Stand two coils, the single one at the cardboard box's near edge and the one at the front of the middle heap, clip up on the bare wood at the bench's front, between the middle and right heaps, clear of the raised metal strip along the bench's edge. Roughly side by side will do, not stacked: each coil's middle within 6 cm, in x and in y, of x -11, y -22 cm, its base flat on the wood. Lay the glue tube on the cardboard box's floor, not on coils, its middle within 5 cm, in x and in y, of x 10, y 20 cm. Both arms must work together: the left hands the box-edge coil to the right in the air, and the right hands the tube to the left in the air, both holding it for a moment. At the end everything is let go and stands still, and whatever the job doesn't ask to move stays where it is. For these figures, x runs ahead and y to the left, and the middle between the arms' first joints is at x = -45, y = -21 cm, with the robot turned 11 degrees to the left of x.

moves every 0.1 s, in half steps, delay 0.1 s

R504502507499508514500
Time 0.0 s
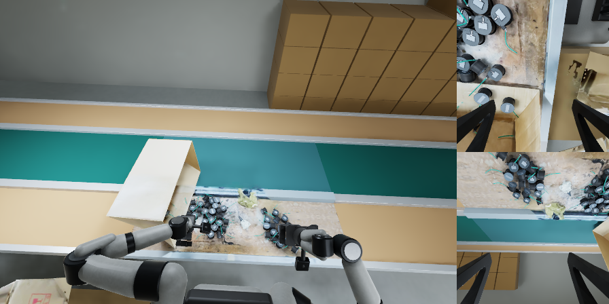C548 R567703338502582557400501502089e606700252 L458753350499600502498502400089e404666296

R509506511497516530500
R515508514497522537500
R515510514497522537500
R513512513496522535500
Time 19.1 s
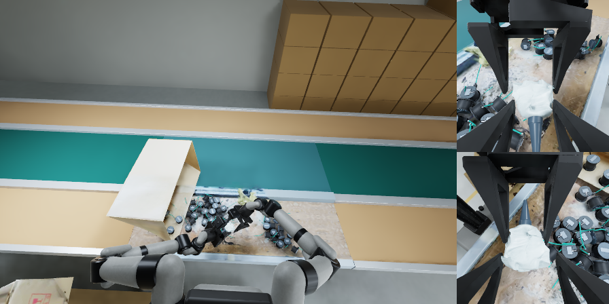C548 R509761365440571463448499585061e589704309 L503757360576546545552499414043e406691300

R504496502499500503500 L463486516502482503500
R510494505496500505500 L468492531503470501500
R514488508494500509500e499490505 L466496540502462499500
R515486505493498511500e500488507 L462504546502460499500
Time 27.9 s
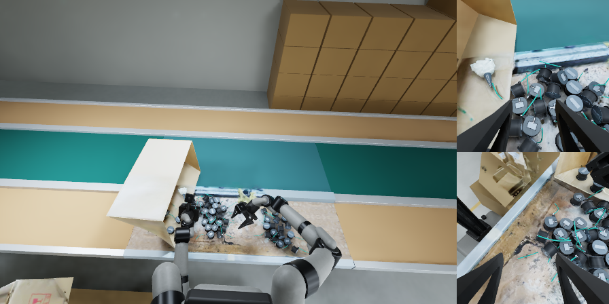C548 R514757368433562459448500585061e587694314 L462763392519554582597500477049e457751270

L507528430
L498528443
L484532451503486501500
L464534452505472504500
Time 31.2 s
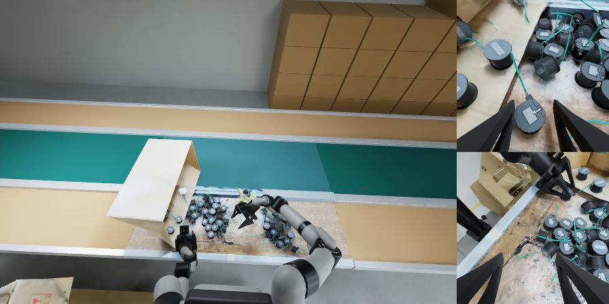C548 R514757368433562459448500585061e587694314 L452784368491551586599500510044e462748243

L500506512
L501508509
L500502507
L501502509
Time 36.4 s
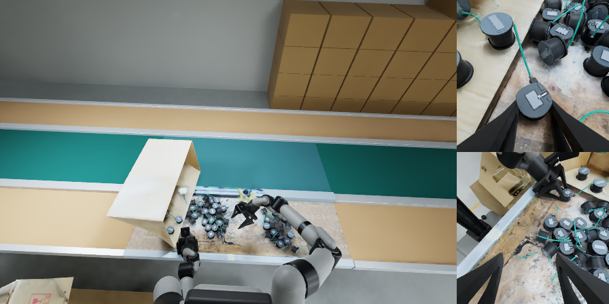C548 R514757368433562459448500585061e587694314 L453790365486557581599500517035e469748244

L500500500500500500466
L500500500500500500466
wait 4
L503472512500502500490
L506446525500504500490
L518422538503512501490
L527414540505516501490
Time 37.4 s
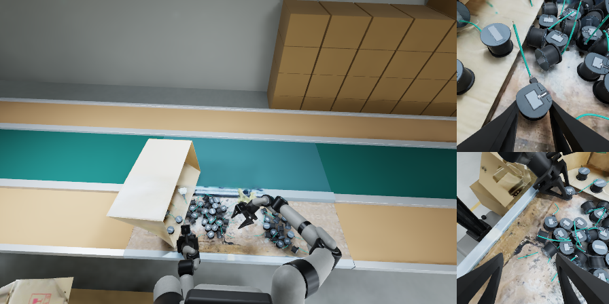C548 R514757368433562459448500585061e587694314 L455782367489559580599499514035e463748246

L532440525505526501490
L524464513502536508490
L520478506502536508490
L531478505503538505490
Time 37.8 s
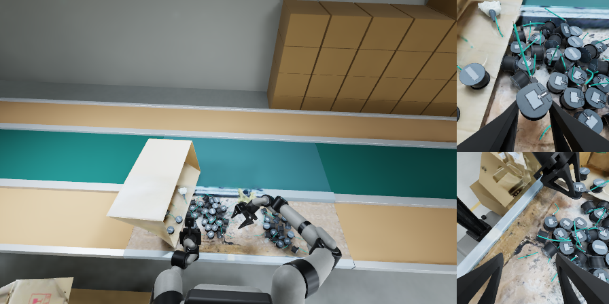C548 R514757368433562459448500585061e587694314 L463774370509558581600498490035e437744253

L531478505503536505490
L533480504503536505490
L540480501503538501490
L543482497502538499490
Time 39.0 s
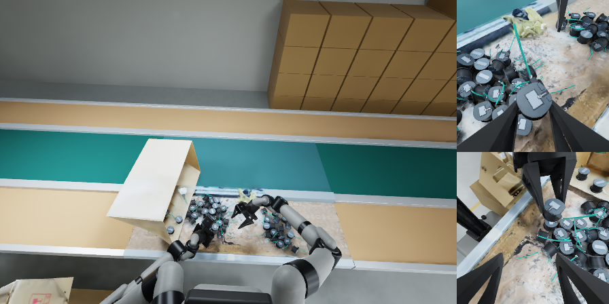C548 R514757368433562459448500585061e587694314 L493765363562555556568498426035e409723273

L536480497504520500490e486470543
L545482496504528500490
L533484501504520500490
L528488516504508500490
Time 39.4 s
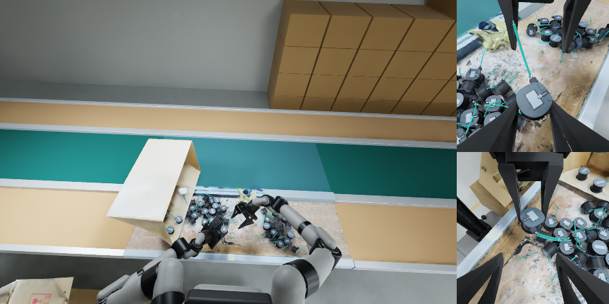C548 R514757368433562459448500585061e587694314 L502762361571553546555499416035e408720280

L533494520e515500540
L537492519502502499490e515496545
L521486527
L514488527
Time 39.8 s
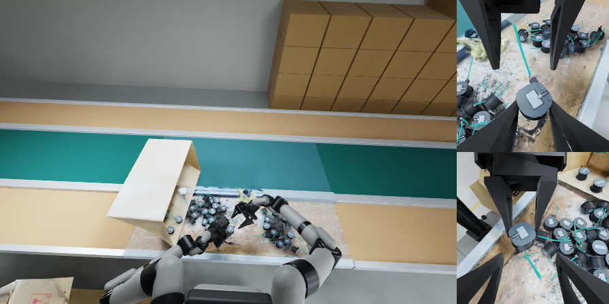C548 R514757368433562459448500585061e587694314 L509761363573552544552499415035e411721285

L513498518
L510500517e505490527
L508498516e501482529
L502492520
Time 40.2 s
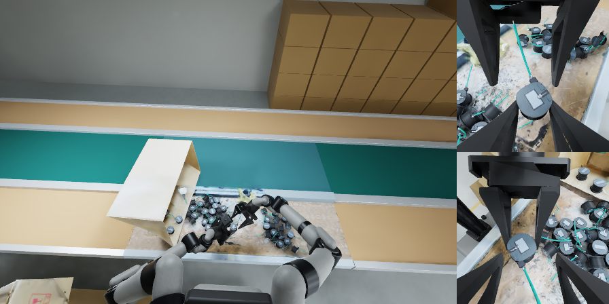C548 R514757368433562459448500585061e587694314 L512762364573553543552498414035e413722288

L502494520
L508496514
L506498513e502490520
L500498512e499486517
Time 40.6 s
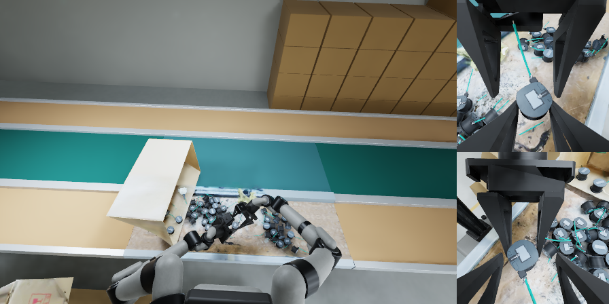C548 R514757368433562459448500585061e587694314 L514762366573553544552499415035e414721291

L496496512
L493496511
L493498511
L495496510
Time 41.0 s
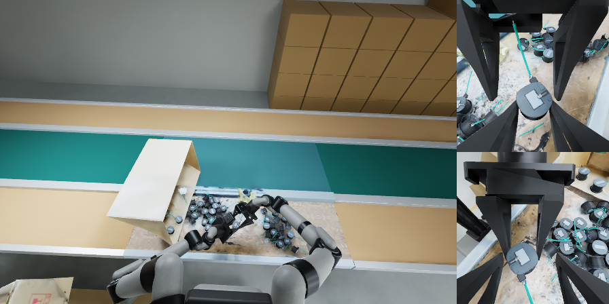C548 R514757368433562459448500585061e587694314 L514761366573553544552499414035e414720292

L495496510
L497498507
L498500504
hold
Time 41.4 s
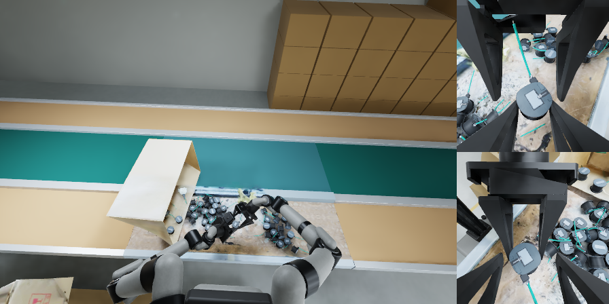C548 R514757368433562459448500585061e587694314 L514761367572553545553499415035e414720292

hold
hold
R500500500500500500460
R500500500500500500460
R500500500500500500460
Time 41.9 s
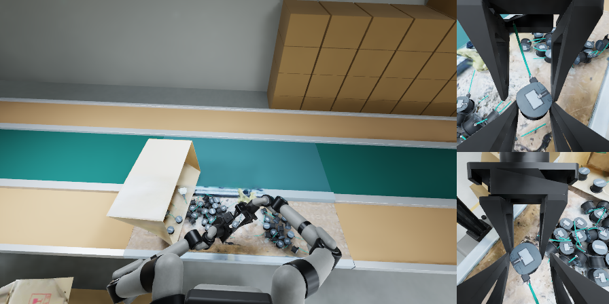C548 R514757368433562459447500585035e587694314 L513761368572553546554500416035e414720292

R501500502501500502466 L502498496
R500500500501500502466
R500502500500500500466
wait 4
L501500497498502501514
L502500499498502501513
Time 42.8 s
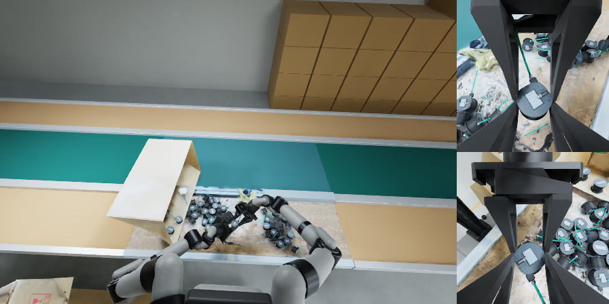C548 R514757368433562459447500585035e587694314 L513761368572553546554500416035e414720293

L502498499500502500511
hold
hold
hold
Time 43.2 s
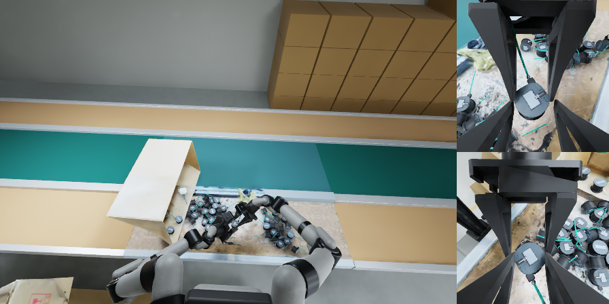C548 R514758368433562459447500585035e588694314 L514761367572553545553499415046e412719292

hold
L477502488
L454502474
R519514486500506500490 L435516474497492502500
R541528475500512500490 L431528479493484504500e463448481
R560542464497514499490 L442528489492478507500e476458491
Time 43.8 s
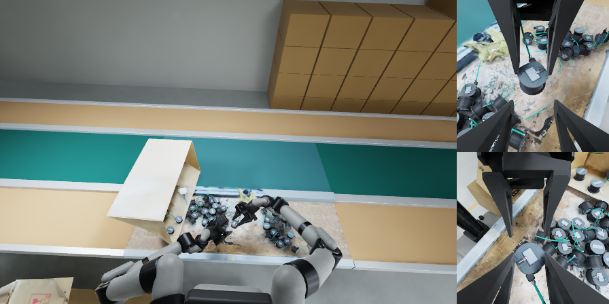C548 R516759366431562462450498587035e590694312 L503762363570554547556499417046e407713289

R566546462497514499490 L453524496494476509500
R553538463498512501490 L462516502495478508500
R544540469498512501490 L463520497493478504500
R542550470498512501490 L456528496492476507500
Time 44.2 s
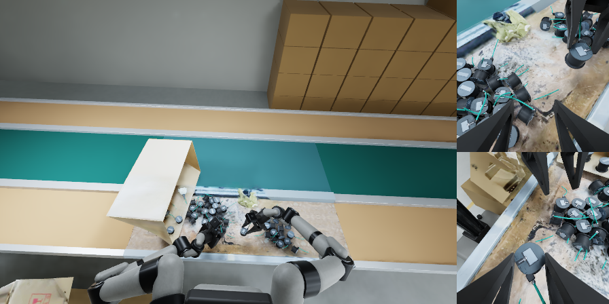C548 R527767361428562469459498591035e595694305 L495766362560559555568499427046e404709287

R540552469498510501490 L458524500494478506500e495490499
R530560477 L457524503494474506500e497492499
R519562486 L453530500491470508500
R508544493e494538494 L467522499494480506500
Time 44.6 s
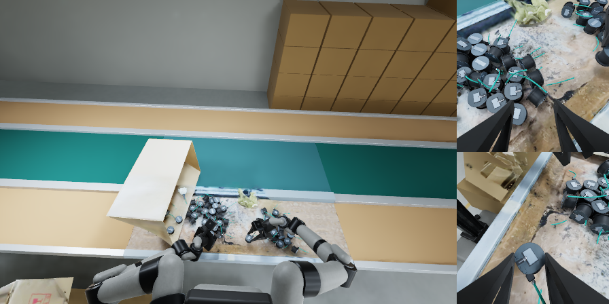C548 R534779356427562471464500593035e596698302 L485770365545564562580502440046e404711284

R494520501e494530494 L487532478490484499500
R495514499 L482536483489484502500
R499518494 L478526495495482503500
R502516496 L488522488496488500500
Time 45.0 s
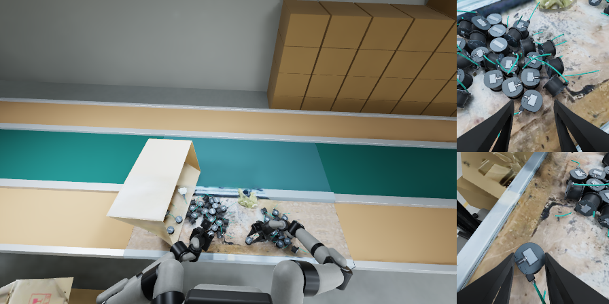C548 R533783356426561472464499593035e595702301 L481775362538568563586500449046e408723274

R504512500 L493520492496490500500
R503510501 L492516498498490504500e528534473
R502508499 L493514500499490503500e530534472
R502508496 L497514495497494499500
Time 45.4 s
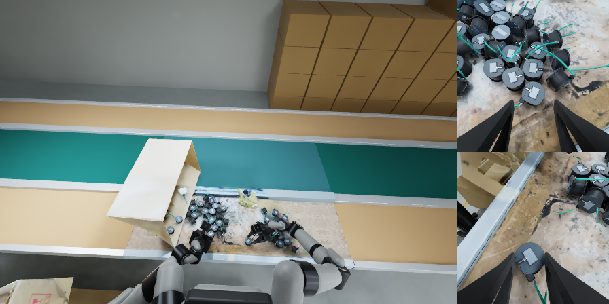C548 R533785357426561472464499593035e594704302 L481779361533569564589500454046e413729269

R503508498 L496512498498494501500
R504508500 L495512499498494501500e529528475
R503508498 L495516496497494502500e537534468
R503506498 L500512493
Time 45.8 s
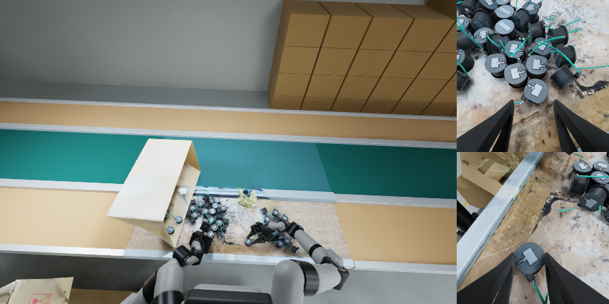C548 R533786357426561472464499593035e594705302 L479781361530571564590501457046e417733265

R503504498 L502502496
R503504498 Le509506492
R503504498 Le509506492
R503504498
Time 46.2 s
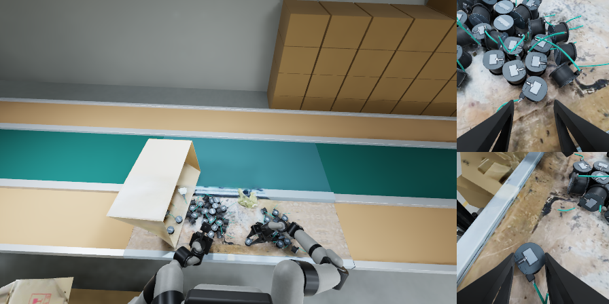C548 R533786357426561472464499593035e594705302 L480781360530571564590500457046e420736263

R503504498
R503504498
R503504498
R503504498
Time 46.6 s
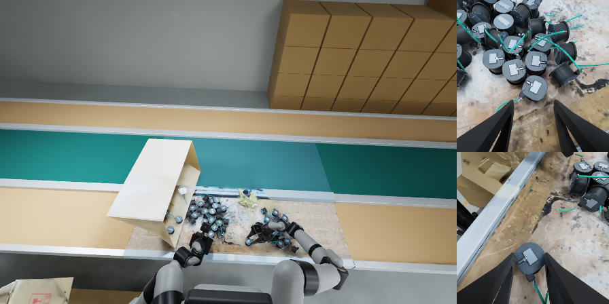C548 R533786357426561472464498593035e594705302 L480781360530571564590500457046e420736263

R502504496
R502502496
R502502499499500498522 L502504503
R499502498499500498522 L501508506
R500500500500500500520 L503510505e524518490
R499494503501500502504 L506512506e531522486
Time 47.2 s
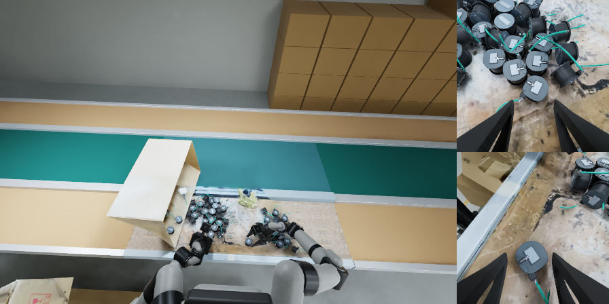C548 R533787356427562472464499593055e594705302 L480782361530571564590501457046e422737262

R497496502 L504510502
R499492503 L504508502
R503488505 L502512503
R505486504 L503514505e524514493
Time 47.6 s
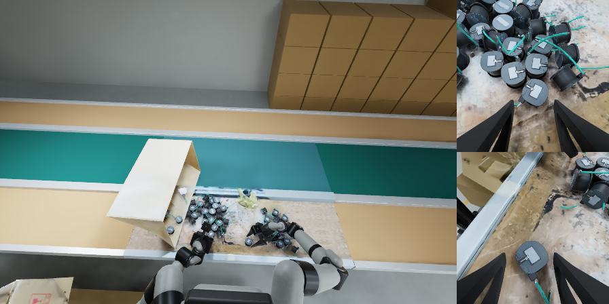C548 R533787356427562472464500593055e594705302 L480783362530571564591500458046e426740261

R504484507 L508512505e527516491
R504486507 L505510501
R501484506 L502510503
R501482506 L504514502
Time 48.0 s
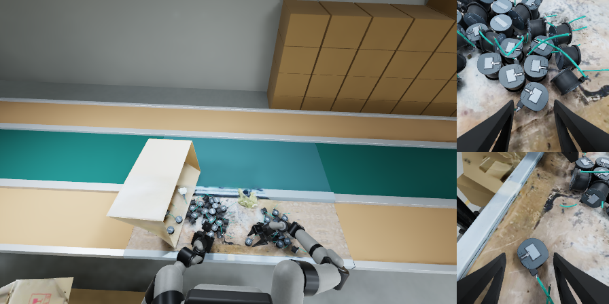C548 R535786356427562472464500593055e594704302 L481784363530570564591500458046e429742260

R504480507 L505512504e518510499
R504480507 L509508506e520510498
R501484506 L506506506
R501484506 L504512502
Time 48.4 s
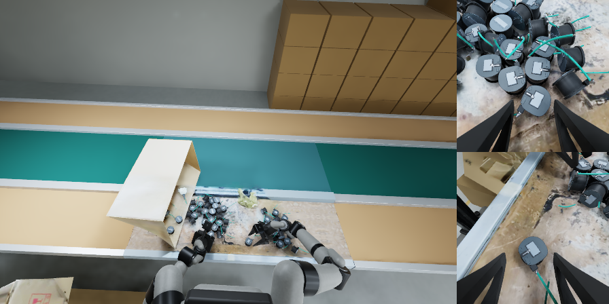C548 R536784357427562471464500593055e595703302 L482785365530570565591500458046e431743260

R500482504 L505512504
R501480506 L509510506
R502482508 L508506509
R501484506 L508504509e515508502
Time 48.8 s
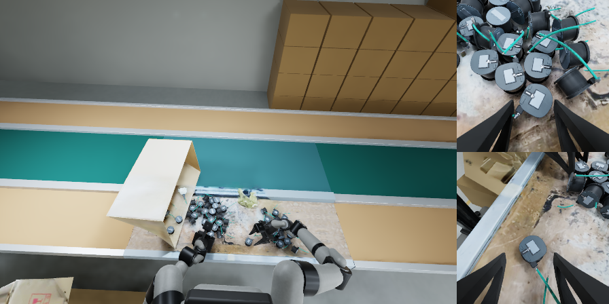C548 R537782357427562471464500593055e595702301 L482788365530571564591500458046e432743261

R503484505 L508502505e515508498
R504482507 L504502500
R502480508 L502506496
R502480508 L502506496
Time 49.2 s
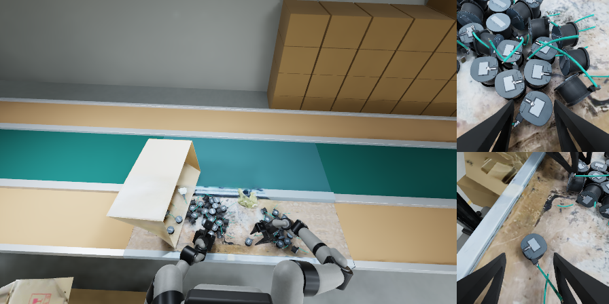C548 R538781357427562471464501593055e596701301 L483787366530570564590500457046e434744261

R502482508 L503504498
R500486507 L502502499
R497488507
R497488507
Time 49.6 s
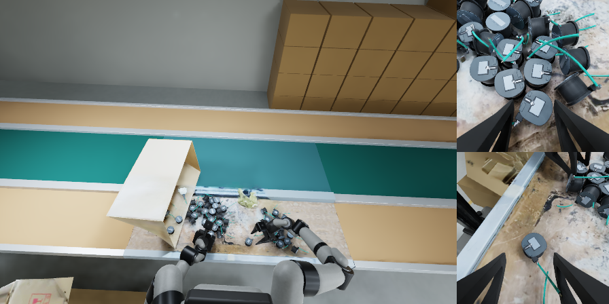C548 R539781358427562471464501593055e596701301 L483787366530570564590500457046e434744261

R497488507
R497488507
R499492505
R499496503
hold
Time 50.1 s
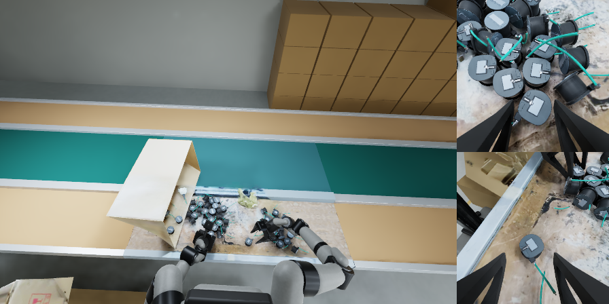C548 R538779358426561471463499593055e596701301 L483788366530571564590500457046e434744261

hold
L500500500500500500460
L500500500500500500460
L500500500500500500465
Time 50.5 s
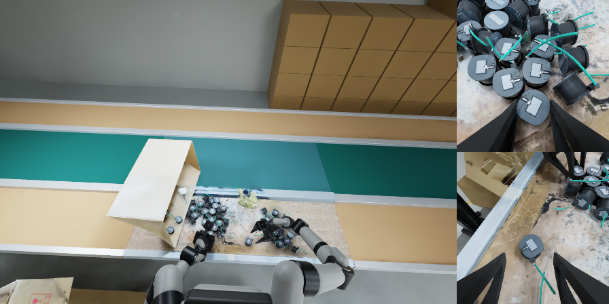C548 R538779358426561471463499593055e596700301 L483788366530571564590500457035e434744261

L500500500500500500465
L500500500500500500465
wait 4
R508492505 L500470496
R516484507 L499440491
R516486507 L499442498
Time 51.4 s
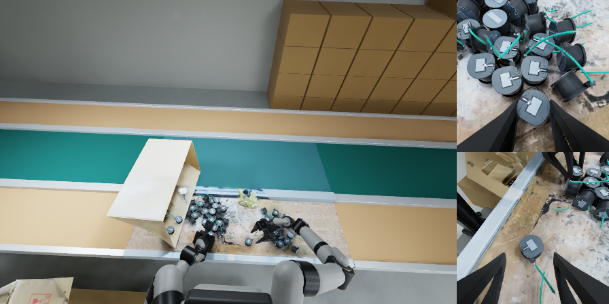C548 R539777359426561471463499593055e597700301 L484782365532571563590499456035e432743262

R523480507 L511456495503506501490
R528472508 L536460485501516502490
R525476511 L532458495504516502490
R526478512 L533476504507518503490
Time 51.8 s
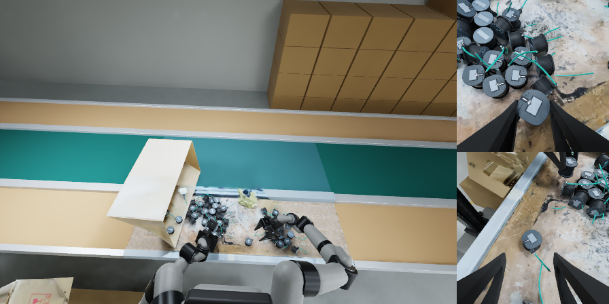C548 R544772361426561472463499593055e598697301 L489776362537572559586498449035e427740267

R528476508 L555492497504524502490
R530478510 L557498494502526499490
R521490508 L551494499504524500490
R508502502 L559496497504528502490e505494539
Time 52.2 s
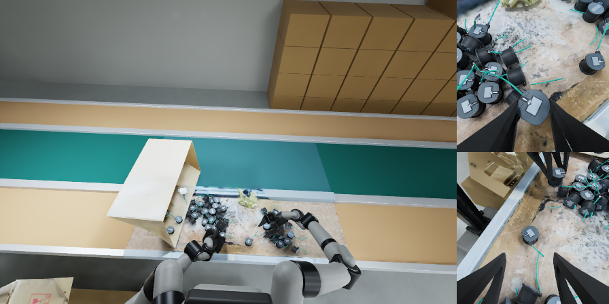C548 R548768363426561472463498593055e599695301 L500775360546571553576499435035e424737274

R503506498 L561496493502526499490e508496537
R503506498 L557494501504524500490
R503506498 L563496497503528501490
R502506499 L556494499502524499490
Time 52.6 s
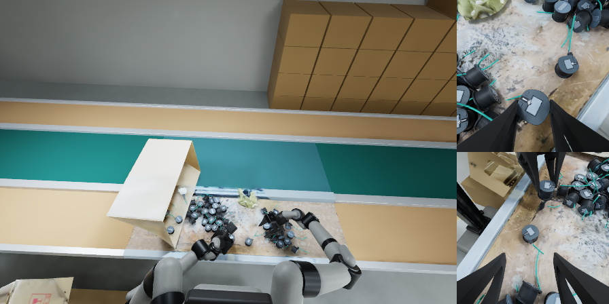C548 R548768363426561471463499593055e599694301 L514777356556572542561499421035e425736282

R502504499 L537506508504516500490
L527522507504510500490
L525528499502510499490e504492521
L515512502502506499490e499490517
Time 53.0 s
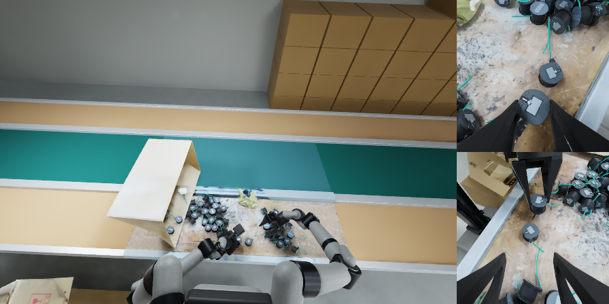C548 R548768363426562472463499593055e599694301 L521782355559572537553500415035e427735287

L503508510
L502512508
L500516504
L503510501
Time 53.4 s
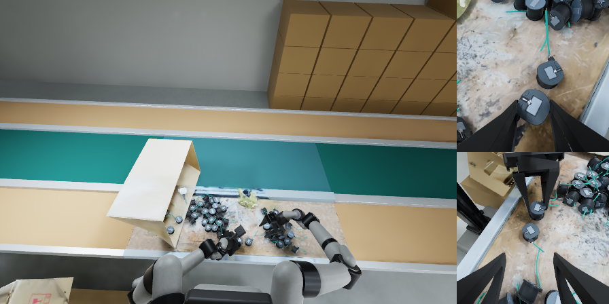C548 R548768363426562472463499593055e599694301 L521784357559572537553500415035e427734288

L503508501
L504510500
L504510500
Re497492507 L504508500
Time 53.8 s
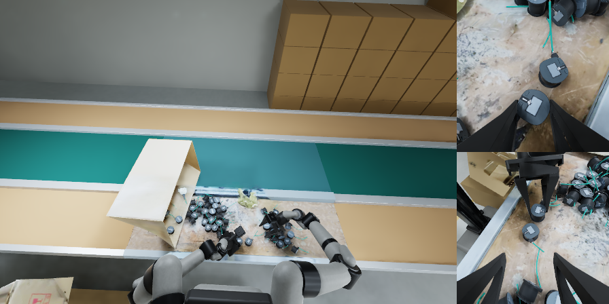C548 R548768363426562472463499593055e599694301 L521787357559572537553501415035e428735288

Re497490507 L504508500
L503506498
R495496503
R495498503
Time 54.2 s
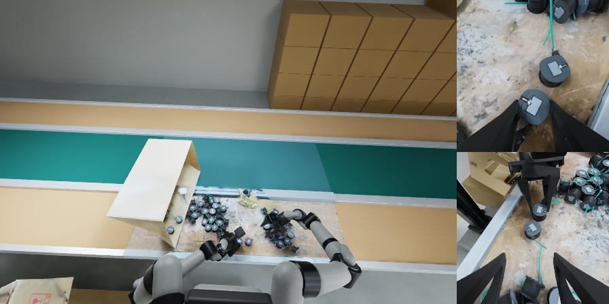C548 R550768362427562472464500593055e599693301 L521788357559571537553501415035e428735288

hold
hold
hold
hold
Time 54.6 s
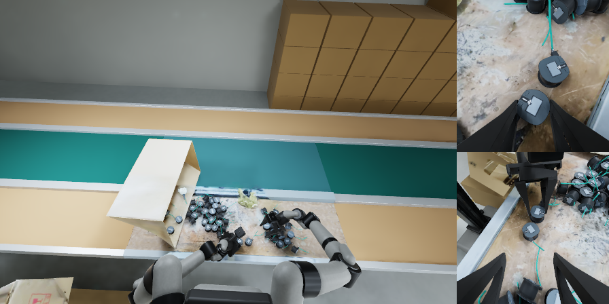C548 R549768363427562472463499593055e598693301 L521788357560571537553501415035e428735288

hold
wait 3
L499500503500500500521
L499500503500500500521
L499500503500500500519
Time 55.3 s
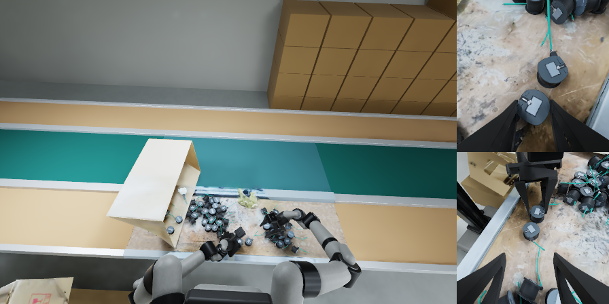C548 R549768363427562472463499593055e598693302 L521788356560571537553500415052e428735288

hold
hold
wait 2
L492482498
L486464492
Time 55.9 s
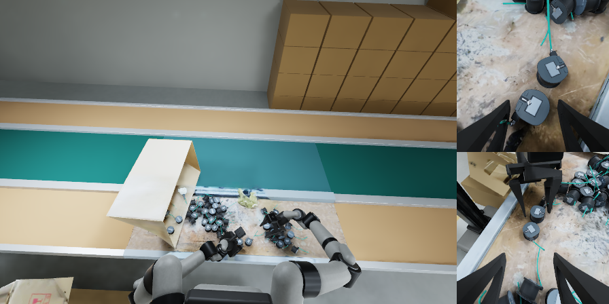C548 R549768363427562472463499593055e598693302 L521787356560571537552500415055e427734288

L476442487
L466436486
L464430487
L465432484
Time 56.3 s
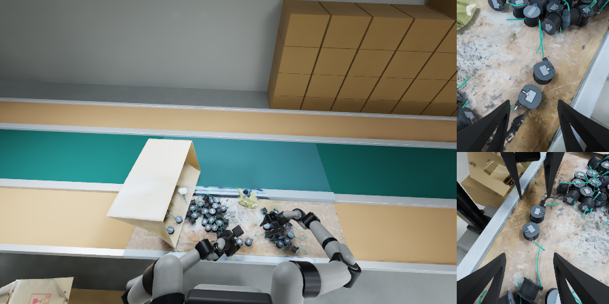C548 R549768363427562472463499593055e598693302 L517774353561570536552499414055e422731287

L476462491e469470507
L487492498e484480508
L491504501
L497498502
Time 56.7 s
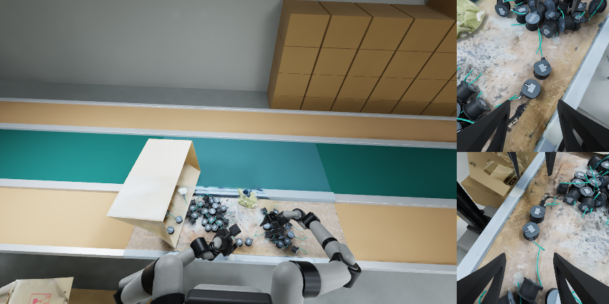C548 R549768363427562472463499593055e598693302 L514769352561571536552499415055e418728287

hold
L497498502
hold
hold
